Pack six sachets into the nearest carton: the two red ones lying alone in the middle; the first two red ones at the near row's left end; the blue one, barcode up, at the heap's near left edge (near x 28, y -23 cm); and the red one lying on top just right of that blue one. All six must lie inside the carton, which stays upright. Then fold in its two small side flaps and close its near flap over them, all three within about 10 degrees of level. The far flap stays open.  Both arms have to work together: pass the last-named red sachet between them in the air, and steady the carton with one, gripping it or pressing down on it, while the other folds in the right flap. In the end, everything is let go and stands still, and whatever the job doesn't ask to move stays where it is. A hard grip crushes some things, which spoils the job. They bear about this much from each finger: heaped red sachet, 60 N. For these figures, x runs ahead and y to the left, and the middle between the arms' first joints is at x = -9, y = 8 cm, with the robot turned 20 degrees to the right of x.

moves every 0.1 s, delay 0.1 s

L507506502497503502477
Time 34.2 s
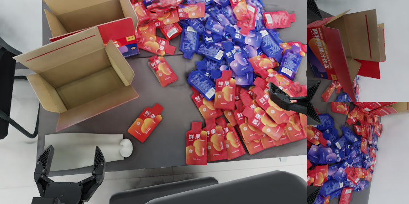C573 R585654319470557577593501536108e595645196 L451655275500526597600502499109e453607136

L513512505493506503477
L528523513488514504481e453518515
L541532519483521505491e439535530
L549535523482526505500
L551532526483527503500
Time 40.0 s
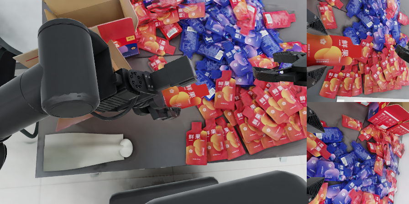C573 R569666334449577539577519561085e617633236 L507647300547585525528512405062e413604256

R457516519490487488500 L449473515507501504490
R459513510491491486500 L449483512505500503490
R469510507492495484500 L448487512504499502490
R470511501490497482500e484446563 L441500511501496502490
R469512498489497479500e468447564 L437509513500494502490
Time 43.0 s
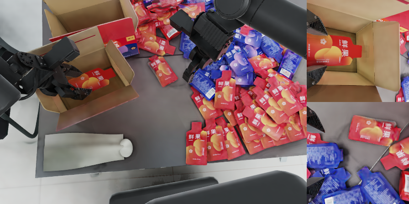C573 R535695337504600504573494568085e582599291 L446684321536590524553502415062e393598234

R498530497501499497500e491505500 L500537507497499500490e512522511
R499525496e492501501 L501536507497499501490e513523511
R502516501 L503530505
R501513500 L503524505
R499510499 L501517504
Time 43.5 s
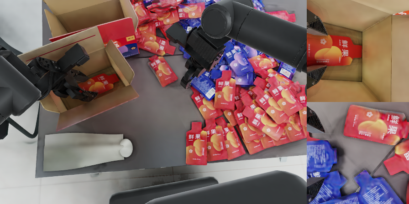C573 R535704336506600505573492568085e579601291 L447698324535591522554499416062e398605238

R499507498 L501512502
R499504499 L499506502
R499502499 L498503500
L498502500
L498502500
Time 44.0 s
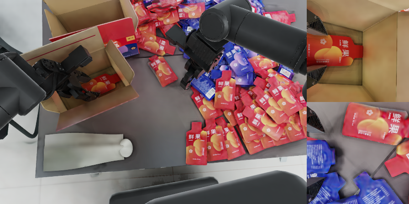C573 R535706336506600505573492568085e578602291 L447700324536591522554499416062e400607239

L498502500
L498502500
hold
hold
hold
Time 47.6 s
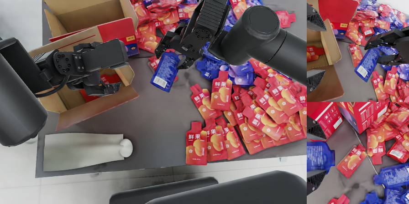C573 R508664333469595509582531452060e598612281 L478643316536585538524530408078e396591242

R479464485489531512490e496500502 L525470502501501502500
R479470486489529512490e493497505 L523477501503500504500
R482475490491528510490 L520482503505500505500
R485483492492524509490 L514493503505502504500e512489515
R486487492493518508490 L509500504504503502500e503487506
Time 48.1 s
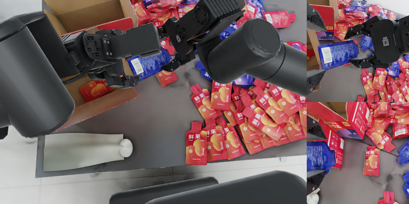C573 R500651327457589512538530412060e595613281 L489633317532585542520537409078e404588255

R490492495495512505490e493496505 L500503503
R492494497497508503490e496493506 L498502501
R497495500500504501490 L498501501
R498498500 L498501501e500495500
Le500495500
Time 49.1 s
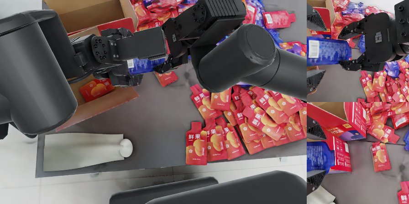C573 R498649326454588513524527407060e592614283 L489634318531585542519538409078e405584256

hold
hold
L502504502500500500508
L503508503500500500508
L507516505500500500506
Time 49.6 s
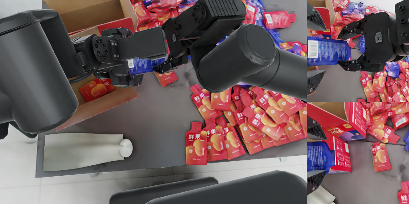C573 R498649326454588513524527407060e592614283 L490636319531585543520539410084e405585257

L509523507
L509523506e506500506
L507520505e505496506
L503511505
L502508502
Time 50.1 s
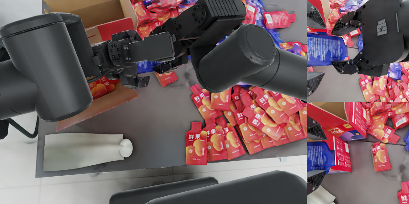C573 R498649326454588513524527407060e592614283 L493645322531585543520538410085e407586258

L502503501
L501502500
hold
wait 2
L500501499499500500468
L500500499499500500468
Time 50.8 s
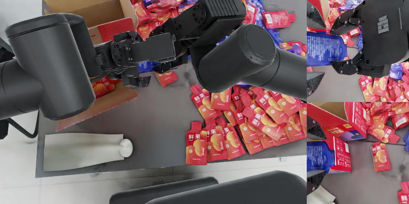C573 R498649326454588513524527407060e592614283 L493645322531585543520538410071e408586259

L500500499500500500475
L501500499500500500491
L501500499500500500492e501496501
L501500499499500500493
L501500499500500500493
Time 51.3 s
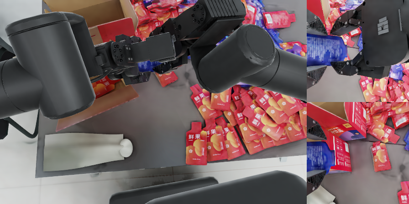C573 R498649326454588513524527407060e592614283 L493645322531585543520538410062e408586259

hold
hold
hold
hold
R500499500500500500525
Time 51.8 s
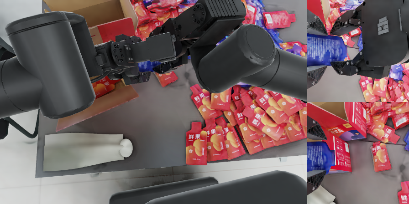C573 R498649326454588513524527407062e593613283 L493645322531585543520538410062e407585258

R500499500500500500525
R510496498501496497520 L492500498498500500490
R520496496501491494508 L483498499497498499490e488488489
R539515494502483489500 L465500504498495498490
R552535491503477484500 L452503508500494498490
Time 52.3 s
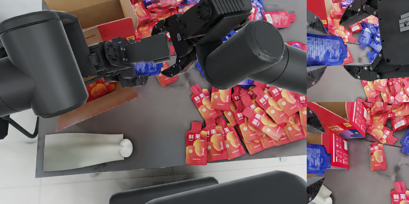C573 R505648324459591510540528413084e598610282 L488646321533586539522534408062e403584253

R562547489503476480500 L444507503502488498490
R564548489504475479500 L446509497504483497490
R567544489505474478500e534480487 L458516497501488497490
R568541490506473478500e530478488 L468521500497494497490
R564539492506473479500 L476521502496497498490
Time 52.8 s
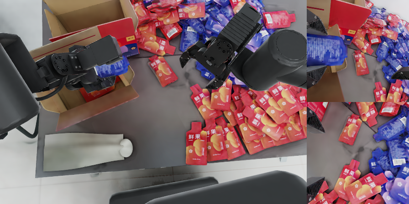C573 R536670320490599508583513446084e615604275 L467652321530584546539533414062e393585238

R559541492504475480500 L479518502496497499490
R544539494502480484500 L486513502497498499490
R531537496501485487500 L489509503
R518528498501490491500 L493504502
R509521496500494495500e496497505 L495501501
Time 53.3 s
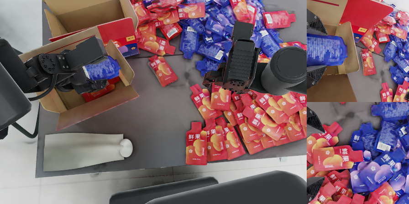C573 R555688318512598515597491478084e620601272 L461658321531585542541528413062e391586234

R504511497499498498500e498495504 L496500502
R504503500 L496500502
R502501500 L496500501
R502502499 L497500501
R503501499 L498500501
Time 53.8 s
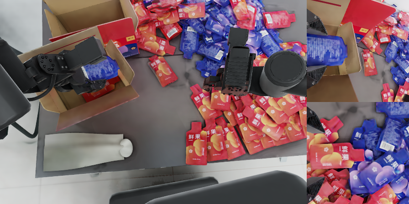C573 R555689318513598515597490479084e619600273 L461658321530585543542529414062e391586234

R503501499
R502501499
R502501499
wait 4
L495507501498500499490
L490515502496500499490
L483532503493500498490
L481544504491500497490
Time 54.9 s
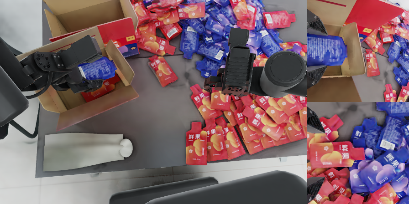C573 R556690318514598515597490479084e619600274 L457663323532586539541524412062e391588234

R500505502500499499500e496494506 L482549502490499497490
R501509504500498498500e493494509 L487546502492500497490
R502515510500497496500 L491543503494500498490
R502521513500497495500 L493542502494499498490
R501521510500498496500 L498539502495499498490e511522509
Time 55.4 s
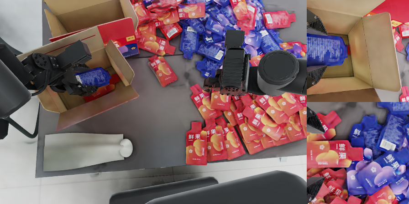C573 R557696321518597515597485482084e616600276 L450686325537589527543510410062e394595238

R500519505 L498538502496499499490e511523507
R500515502 L502530501497499498490
R501512501 L502524500497499499490
R500508501 L501516501
R500506501e496496504 L502511500
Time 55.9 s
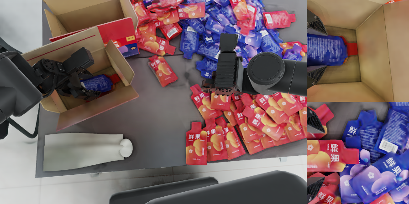C573 R557703322519597514597483483084e612602278 L450699326538590524544505411062e398602241

R499503501e497495504 L501506499
R500499502 L501504498
R499499502 L501503498
L501503498
L501503498
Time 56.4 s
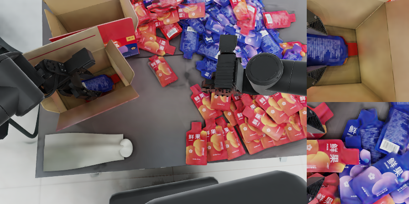C573 R557703322519597515597483483084e612601279 L450700326538590524544505411062e399603242

L501502498
L501501499
L501501499
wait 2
R500500500499500500471
R500500500499500500471
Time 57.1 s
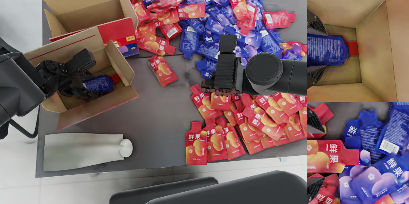C573 R557703323519597514597483483079e611601279 L450701326537590524544505411062e399603242

R500500500500499500477
R500500499500499500490
R500500499500500500493
R501500499500500500494
hold
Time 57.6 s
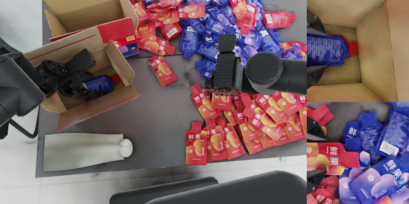C573 R557703323519597515597484484059e611601279 L450701326537590523544505411062e399603242

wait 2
R496501501500500499506
R491501503
R485500506
R479500507
R481499506
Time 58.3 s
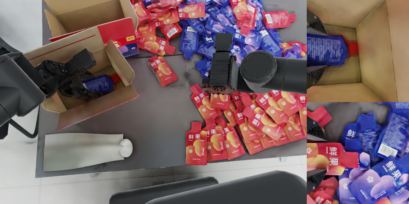C573 R553703324521597514597482484057e608602281 L450701326537590523544505411062e399603242

R486499504
R492498503
R495498502e497495504
R496498502e498495503
R497498502
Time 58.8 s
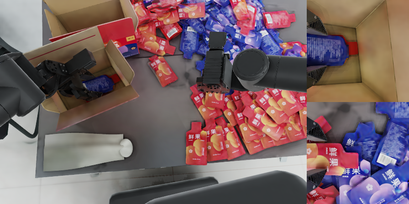C573 R551703325520597514597482483056e605602282 L450701326537590523544505410062e399603242

R496498501
R497498501
R497499501
R498499501
hold
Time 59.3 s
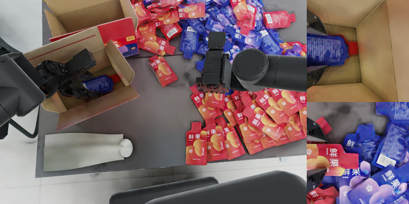C573 R550703325520597515597482484055e605601283 L450701326537590523544505410062e399603242

hold
hold
R499494500500500500530
R498489499500500500530
R498489499500501500522
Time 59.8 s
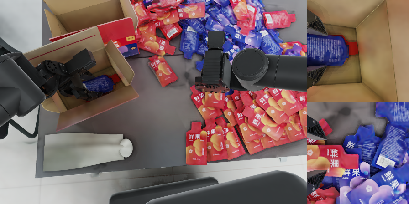C573 R549700325520597515597483484079e605601283 L450701326537590523544505410062e399603242

R499491499500501500509
R500495499
R501498499e501495502
Re500495502
hold
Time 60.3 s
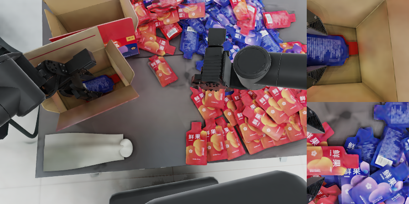C573 R549698325520597515597483483084e606599283 L450701326537590523544505410062e399603242

hold
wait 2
R501495495503500501500
R501490491507500501500
R502484484510500502500
R501481480513500502500
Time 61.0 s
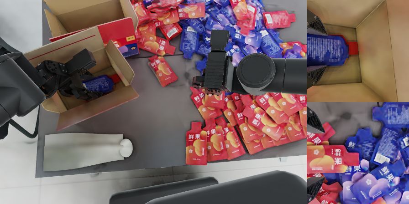C573 R549694322518595525597486481084e610598281 L450701326537590523544505410062e399603242

R502485482510500502500
R501491485505500501500
R502496494e503494500
R500500497e500494503
hold
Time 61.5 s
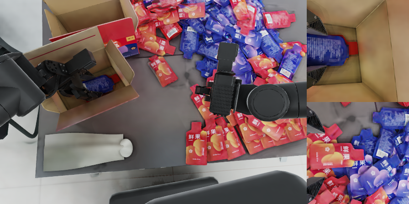C573 R550690317517592534597490479084e615598278 L450701326537590523544505410062e399603242

hold
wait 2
R501508502496499503500
R502516504492499505500
R508523510488500505500
R506527511486499507500
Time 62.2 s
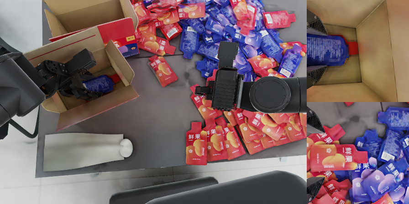C573 R549696317510597523598494483084e615597278 L450701326537590523544505410062e399603242

R506522511492500504500
R505517508
R501513501
R502509499
R502504500
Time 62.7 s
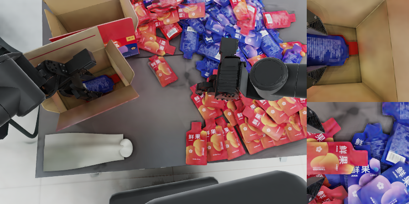C573 R551704320506599516598496483084e614598279 L450701326537590523544505410062e399603242

R501502500
hold
hold
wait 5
R500500500500500500468 L500500500500499500518
R500500500500500500468 L500500500500499500518
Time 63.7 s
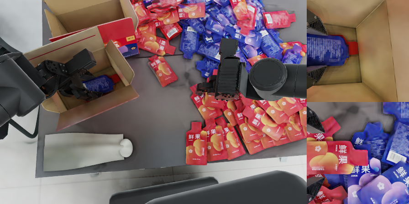C573 R551704320507599516599496483071e613598279 L450701325537590523545504411069e399603242

R500500500500500500475 L500499501500500500514
R500500500500500500490 L499499501500500500506
R500500500500500500491 L499499502
R500500500500500500491 L500499502
R500500500500500500491
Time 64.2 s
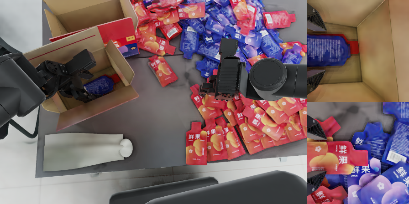C573 R551704320507599516599496483062e614598279 L450701325537590523545504411078e399603242

hold
R500494500501496500490 L499494500
R499487500502492501490 L499488499
R496475501503484503490 L500476498
R493466503504478504490 L501469498501500500500
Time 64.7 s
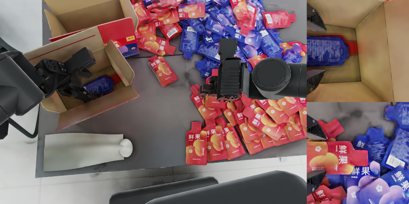C573 R550700319502598518600498497062e616595278 L450697325537590523545504411078e398601241

R489463505505475505490 L504465499
R485463506505473506490 L505465497502501500500
R482465507505473505490 L508466496
R480466508506473505490e504489498 L509467495502501500500
R477467507506472506490e502491500 L513465495503502501500
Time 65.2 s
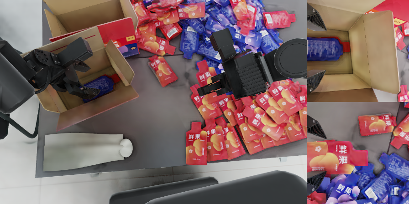C573 R541683320483596522589505546062e620585277 L453680323537590525544506410078e394595238

R476468506504473506490 L515463494504502501500e496494494
R476467507504473505490 L523460492505502501500e497496496
R475466509505472505490 L528460489506503501500
R474467508505472504490 L536461488506505500500
R473467508505472504490 L539461490507505500500
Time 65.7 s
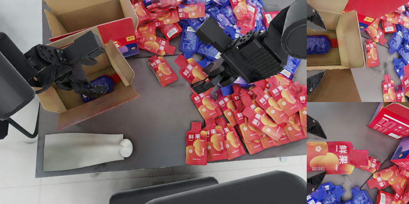C573 R529669321464592513553509584062e618579279 L465661318536588530540515410078e394591238

R474468507506473504490e491493507 L546467494504508496500
R475470506506473503490e492494506 L551471497501510492500
R476477501505476503490 L550474506495514488500
R479481500504478503490 L549475512490519485500
R485489498503482502490 L538479513492515489500e521505528
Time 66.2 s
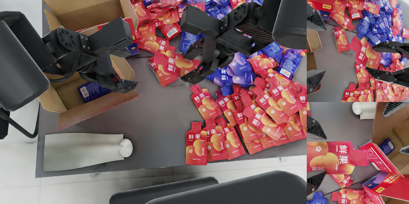C573 R516656323455589500505502600062e614575282 L492644319558580514518504402078e400590248

R488493498503486502490 L532483508495510494500e521505525
R492497497502491502490 L525493503497506497500
R495498498501494501490 L516502503499503499500
R497499499 L506504501
R498498501 L502503499
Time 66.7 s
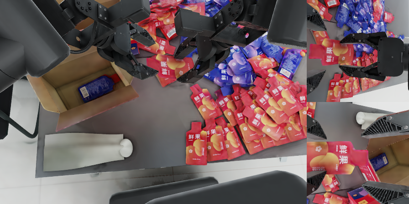C573 R514655322454589496492500600062e612574283 L501641321562578506510500400078e406591256

R499498501 L500502499
R499498501 L500502499
L500502499
L500502499
L500502499
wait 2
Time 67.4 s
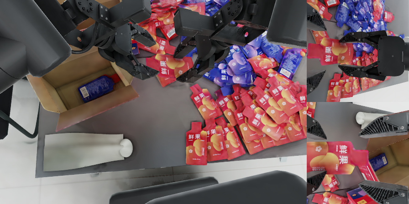C573 R513655322454588496492500600062e612574283 L501642321562578506510500400078e407592256

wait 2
L503504500500500500507
L506508500500500500507
L512514499500500500506
L515519500
L515518499
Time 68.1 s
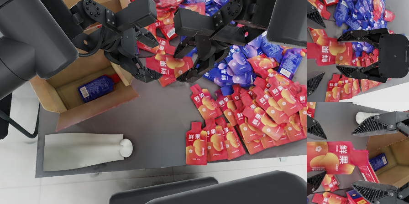C573 R513654322454588496492500600062e612574283 L505647321562578506510500400085e408594257

L512515499
L508510500
L505507500
L502503501
hold
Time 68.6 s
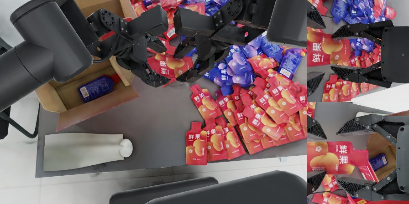C573 R513654322454588496492500600062e612574283 L509652320562578506509500400085e411597259

hold
hold
hold
L500500500500500500468
L500499500500500500468
L500499500500500500475
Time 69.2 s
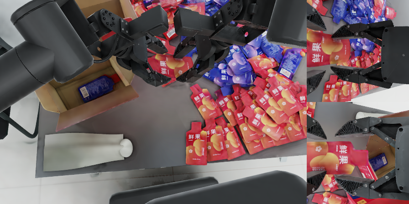C573 R513654322454588496492500600062e612574283 L509652321562578506510500400064e411597259

L500499499499500499491
L500499499499500499491
L500500499500500500491
hold
hold
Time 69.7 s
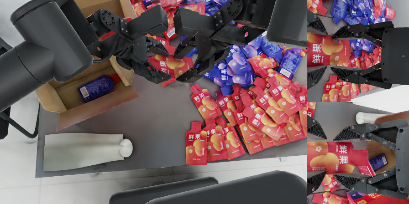C573 R513654322454588496492500600062e612574283 L509652321562578506510500400064e411597259

hold
hold
R500500500500501500523
R501500500500501500523
R503496500500505501519 L491498497500498500490
R506493500500509502508 L481497495499496499490
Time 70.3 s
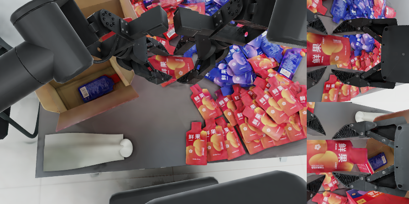C573 R514653323452588499497499600083e613576282 L507651319563578506511499401064e407597255

R504505506500518504500 L464496496499489499490
R501519512499526506500 L452496496500482499490
R501539512498530507500 L444489494501478503490
R501550515500531507500 L443484492501478506490
R500557510500531506500e499551492 L443487494502482508490
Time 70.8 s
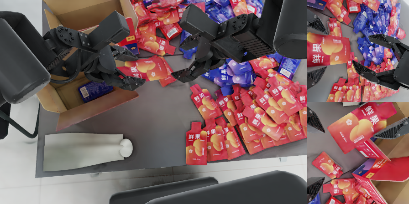C573 R514666333449581529546497589084e615588279 L482647315554580525543500410064e397595241

R499556508500532504500e493554492 L439496496502484510490e484494471
R495553501499529503500 L449509499500490507490e489498477
R493550497500526503500 L461518502498496504490
R494541494500521503500 L470524502497498503490
R497536490498517502500 L476524503498498502490
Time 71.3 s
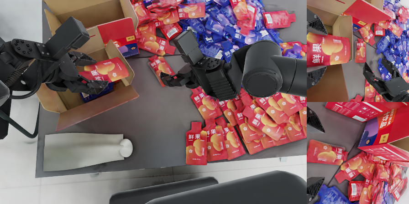C573 R512687337464576554582499557084e611607277 L461653315543585530553504415064e391593232

R499525492498511501500 L484518502
R498518493499507501500 L489513502498499501490
R500509496499504501500e497511494 L494506502
R500505495 L497502502
R500502498 L499500502
